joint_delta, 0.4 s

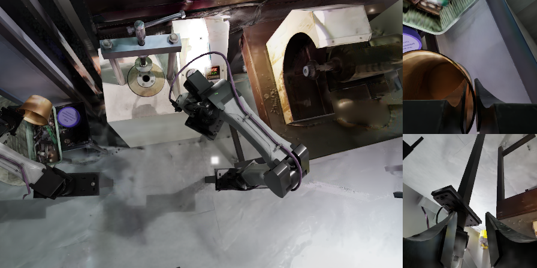R joints 39 87 73 -80 -9 -22, 154 -171 136, -15 7 -99, 85 -49 -17, 39. L joints 51 146 57 20 20 -100, 314 556 -188, 47 5 -88, 46 84 29, 8. Camera 1 -7 1027, 16 -14 -98, -4 -99 14

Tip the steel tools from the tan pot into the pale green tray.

R500500500500500500499 L339252470107211512492
